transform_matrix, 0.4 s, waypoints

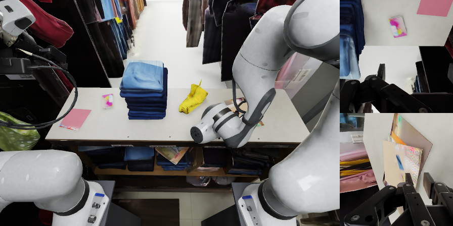R 382 -334 31, 53 -72 -46, -27 37 -89, 22. L 348 416 394, 47 2 -88, -1 100 2, 88. Camera -106 2 705, 63 2 -78, 1 -100 -1
right matrix: -0.804 -0.273 0.527 0.382 -0.594 0.366 -0.716 -0.334 0.003 -0.889 -0.457 0.031; gripper: 0.022
left matrix: -0.880 -0.009 0.474 0.348 0.001 1.000 0.020 0.416 -0.474 0.018 -0.880 0.394; gripper: 0.088

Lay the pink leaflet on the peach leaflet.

right matrix: -0.809 -0.271 0.523 0.362 -0.588 0.366 -0.721 -0.312 0.004 -0.890 -0.455 0.048
